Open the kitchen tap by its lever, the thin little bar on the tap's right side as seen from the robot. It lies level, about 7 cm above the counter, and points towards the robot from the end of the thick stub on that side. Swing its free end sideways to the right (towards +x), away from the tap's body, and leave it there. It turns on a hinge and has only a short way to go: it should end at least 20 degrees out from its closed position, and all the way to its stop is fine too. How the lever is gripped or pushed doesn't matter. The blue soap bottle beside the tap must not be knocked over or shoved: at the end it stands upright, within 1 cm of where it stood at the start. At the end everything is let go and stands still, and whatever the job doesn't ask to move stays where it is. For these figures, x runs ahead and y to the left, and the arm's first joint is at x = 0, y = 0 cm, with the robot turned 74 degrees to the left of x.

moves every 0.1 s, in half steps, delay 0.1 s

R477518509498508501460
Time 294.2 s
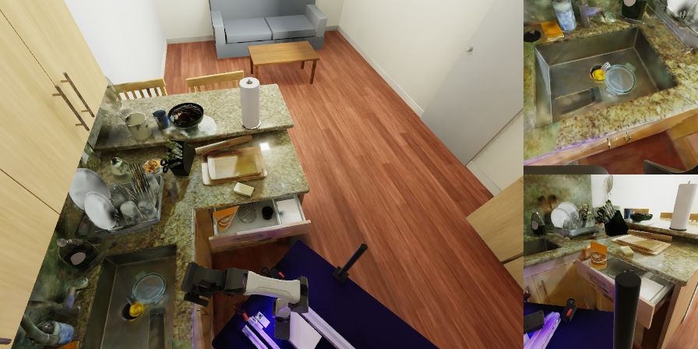C552 R440758307426567509514502599073

R454534517496514501460
R444554521493518497473
R441586527491522487495
R437602532490526485509
R442606533489526484500
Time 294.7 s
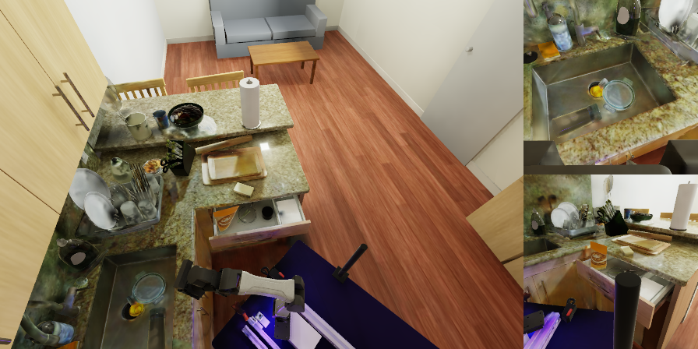C552 R429758309421560513520505598034

R446608535489528484500
R445606536490528485500
R447604536490528485500
R447608536490528485500
R446604538488530486500
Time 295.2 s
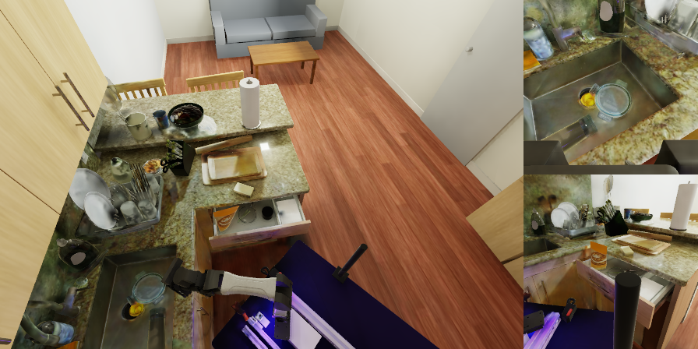C552 R416768313423561520531509594031

R447596536489528488500
R443588537489528491500
R437576539491528497500
R437566539492528498500
R439572538492528496500
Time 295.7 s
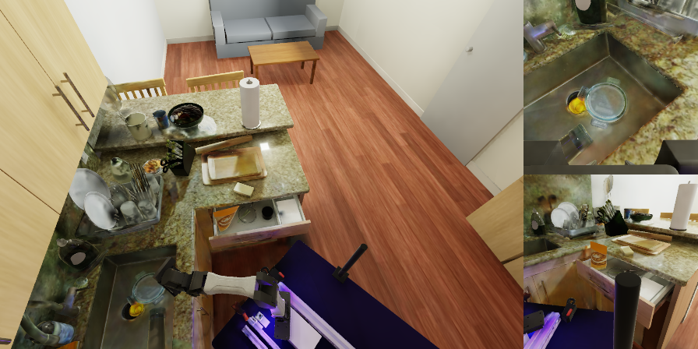C552 R402782319428564528546514588031

R437576539492530496500
R440578539492528496500
R440580539491528497500
R438580540491530497500
R441578541491528497500
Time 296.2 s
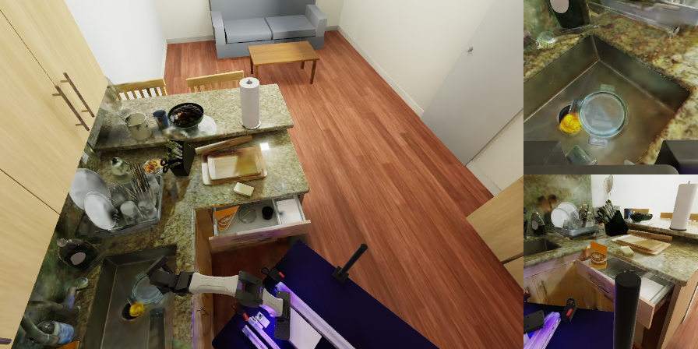C552 R389792323432565535558518580031

R445586540491532497500
R450594540489536498500
R461590535491534497500
R470596533489536498500
R473592531490536500500
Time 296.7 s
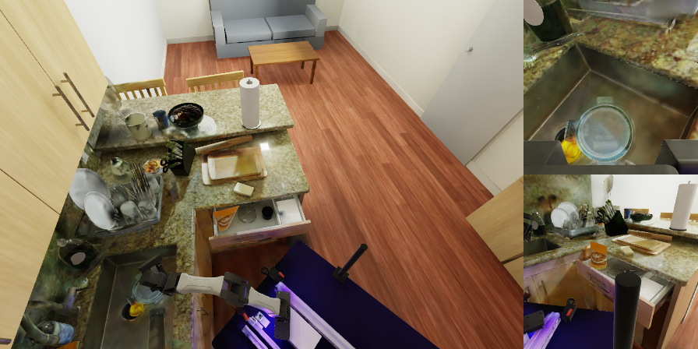C552 R376801328436564543570524568031

R474588530490536500500
R487576524493528497500
R490572521493524497500
R490568517495522496500
R489568515495520496500
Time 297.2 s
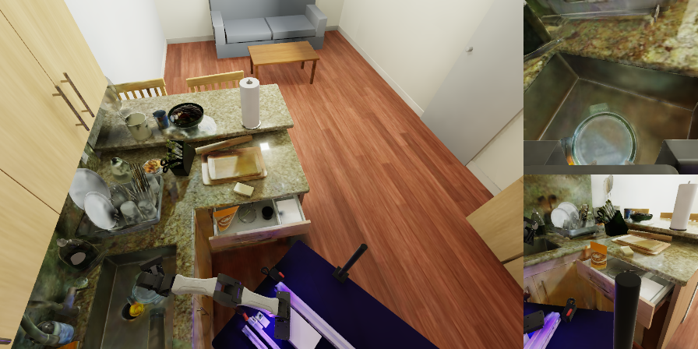C552 R370808332441563551579530554031

R495572513494518495500
R498574511494516492500
R498570508495514493500
R497568509495512493500
R498568508495512493500
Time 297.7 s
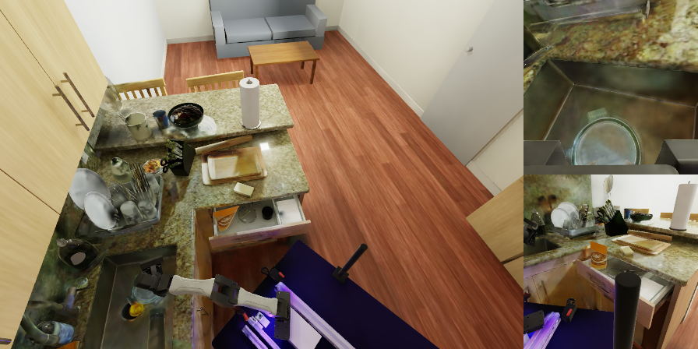C552 R367811334444562554582533547031

R499566506497510492500
R503562505496508491500
R508560504498506490500
R507556503498504490500
R508556502498504490500
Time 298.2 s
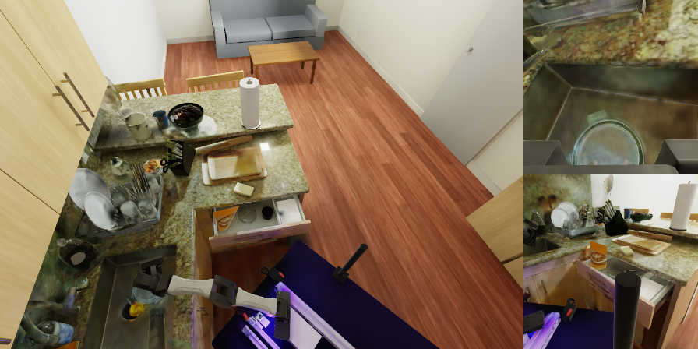C552 R365812335445562556583535543031

R508556502498504490500
R508554502498502490500
R506536501500502493500
R503514501
hold
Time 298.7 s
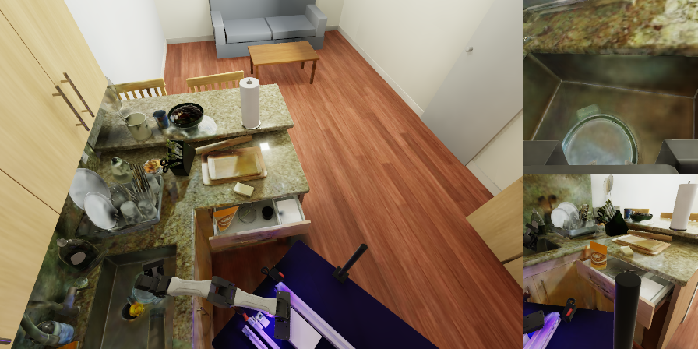C552 R366820335449565556585531542031

R501492502
R500494500
R500494500
R500494500
R500494500
R499494498
R500494500
R500494500
R500494500
R499522506498504501509
R496548512497510502509
R499576516496514501505
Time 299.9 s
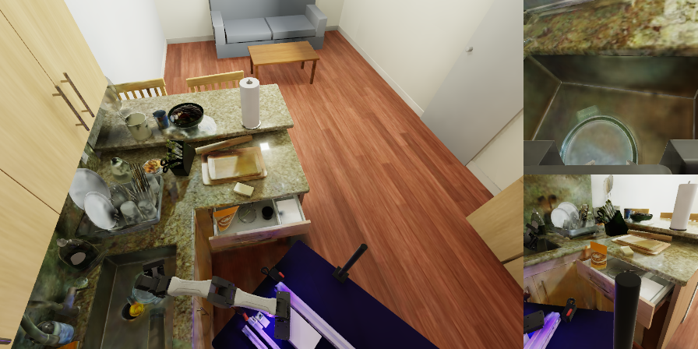C552 R366820335448564557585533541037

R504606517495518496500
R510626515494518492500
R512622514496516491500
R509598513497514492500
R505562511498510497500
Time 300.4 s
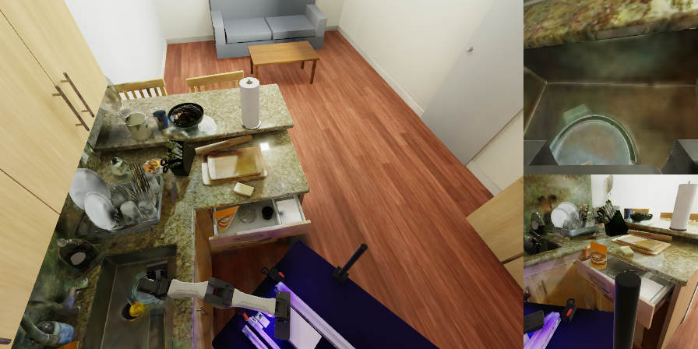C552 R365833337453565560588533533040

R501544509500508500500
R498534508501508502500
R500538507500506500500
R502546503499506498500
R502550503498506497500
